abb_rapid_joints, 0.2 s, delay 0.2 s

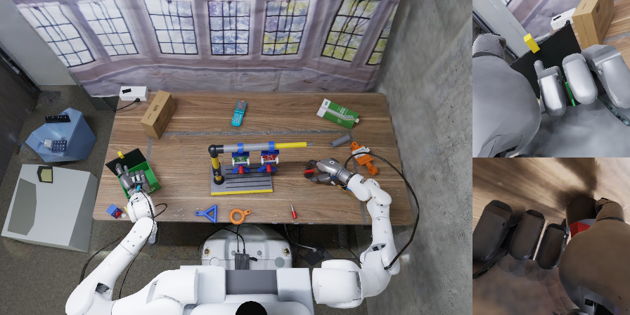R joints -50 -47 -7 -65 -34 47 19, 517 -296 23, 0 46 -89, -100 -2 -2, 39, tips -55 -136 240, -54 -188 240, -21 -141 139, -5 -146 136, 10 -155 126. L joints 93 65 -14 -137 -138 -59 50, 468 515 249, 90 39 20, 27 -13 -95, 49, tips -50 135 230, -51 195 230, -19 148 133, 3 148 132, 18 157 122. Camera -38 34 1387, 43 1 -90, -1 -100 -2
T_ROB_R: MoveAbsJ [-50.4,-46.8,-7.4,-65.4,-33.6,46.8,19.3], vmax, fine, tool0;
T_ROB_R: g_MoveTo 39.3;
T_ROB_R: Set_thumb [-55.0,-135.7,239.6];
T_ROB_R: Set_index [-53.7,-187.7,239.6];
T_ROB_R: Set_middle [-21.2,-141.2,138.6];
T_ROB_R: Set_ring [-5.5,-146.1,136.0];
T_ROB_R: Set_little [9.7,-155.4,126.1];
T_ROB_L: MoveAbsJ [92.7,64.9,-14.1,-136.7,-138.2,-58.9,49.9], vmax, fine, tool0;
T_ROB_L: g_MoveTo 49.1;
T_ROB_L: Set_thumb [-49.9,134.6,229.7];
T_ROB_L: Set_index [-51.2,195.5,229.8];
T_ROB_L: Set_middle [-19.0,147.8,133.2];
T_ROB_L: Set_ring [2.6,148.2,132.1];
T_ROB_L: Set_little [18.4,156.7,121.6];

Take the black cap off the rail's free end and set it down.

T_ROB_R: MoveAbsJ [-49.6,-46.4,-8.1,-63.9,-34.4,47.5,18.4], vmax, fine, tool0;
T_ROB_R: g_MoveTo 0.0;
T_ROB_L: g_MoveTo 48.5;
T_ROB_L: Set_index [-51.2,195.7,229.8];
